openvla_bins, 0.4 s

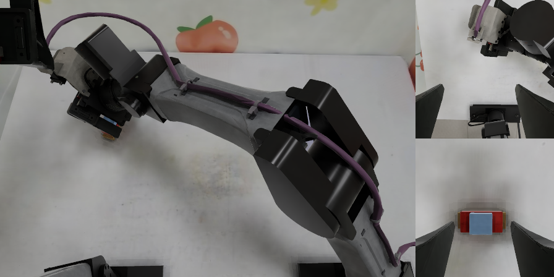R -209 -54 612, -69 7 72, 28 -89 36, 69. L -235 -96 343, -2 -16 99, 100 0 2, 87. Camera 614, 1 -36 -93

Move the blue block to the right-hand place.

128 130 132 128 128 128 200 128 128 128 128 128 128 255
